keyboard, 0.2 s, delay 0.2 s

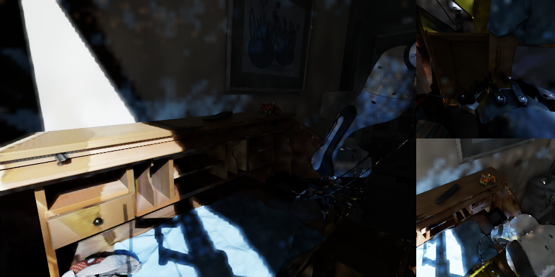R 502 507 740, -1 100 -2, -66 1 75, 34. Camera 722, 0 22 98, 100 1 0

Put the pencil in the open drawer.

> f1
